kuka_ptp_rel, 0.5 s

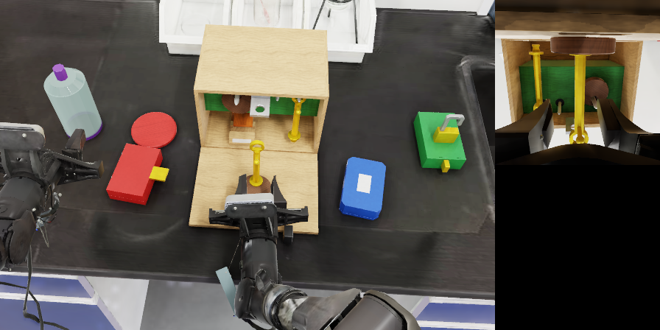R joints 48 137 -74 51 -61 -24, 485 -4 79, 99 8 -8, -8 100 -1, 42. L joints 0 90 -46 1 -22 0, 461 305 218, 96 0 -29, 1 100 1, 42. Camera 17 -17 816, 56 4 -82, 7 -100 0

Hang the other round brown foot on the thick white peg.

R: PTP_REL {A1 -7.08, A2 -0.01, A3 0.77, A4 -18.55, A5 4.84, A6 8.58}
R: GRIP(40.4)
L: PTP_REL {A1 -0.02, A2 0.02, A3 -0.03, A4 -0.35, A5 0.05, A6 0.39}
L: GRIP(42.0)
